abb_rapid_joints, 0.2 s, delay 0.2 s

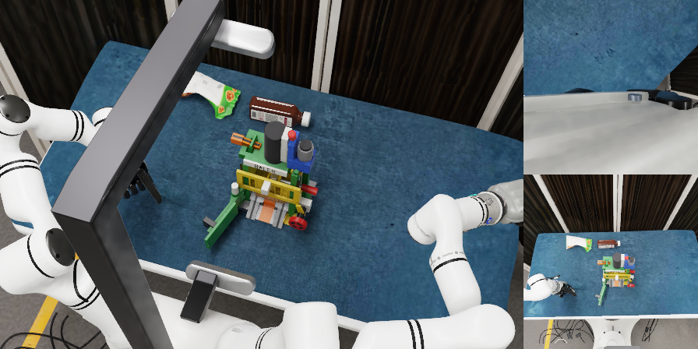R joints 23 -63 73 -100 28 76 -89, 455 -495 260, 26 24 -94, 71 -70 2, 33, tips -14 74 140, -26 124 139, -27 81 80, -45 84 77, -63 89 72. L joints -60 -65 -25 -91 -85 48 86, 338 223 93, -25 -78 -58, 50 41 -76, 47, tips 12 71 142, 25 134 141, 30 85 81, 49 88 78, 67 93 74. Camera -295 -242 1502, 47 16 -87, 31 -95 0
T_ROB_R: MoveAbsJ [23.5,-62.7,73.2,-99.9,28.1,76.1,-89.1], vmax, fine, tool0;
T_ROB_R: g_MoveTo 32.8;
T_ROB_R: Set_thumb [-14.1,74.1,140.5];
T_ROB_R: Set_index [-26.0,124.0,139.3];
T_ROB_R: Set_middle [-27.2,80.6,80.3];
T_ROB_R: Set_ring [-45.2,84.1,76.9];
T_ROB_R: Set_little [-63.2,88.6,71.8];
T_ROB_L: MoveAbsJ [-59.8,-65.2,-25.0,-90.6,-85.1,48.4,85.7], vmax, fine, tool0;
T_ROB_L: g_MoveTo 47.1;
T_ROB_L: Set_thumb [11.8,71.1,141.9];
T_ROB_L: Set_index [24.8,133.7,141.2];
T_ROB_L: Set_middle [30.4,85.3,81.1];
T_ROB_L: Set_ring [48.8,88.4,78.5];
T_ROB_L: Set_little [66.5,93.2,74.0];

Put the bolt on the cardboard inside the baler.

T_ROB_R: MoveAbsJ [30.8,-67.4,67.9,-94.9,25.4,88.2,-85.1], vmax, fine, tool0;
T_ROB_R: g_MoveTo 31.8;
T_ROB_R: Set_little [-63.2,88.6,71.7];
T_ROB_L: MoveAbsJ [-57.4,-58.2,-22.2,-101.2,-68.1,45.9,76.1], vmax, fine, tool0;
T_ROB_L: g_MoveTo 53.4;
T_ROB_L: Set_thumb [11.8,71.9,141.7];
T_ROB_L: Set_index [24.8,133.6,141.2];
T_ROB_L: Set_ring [48.8,88.4,78.4];
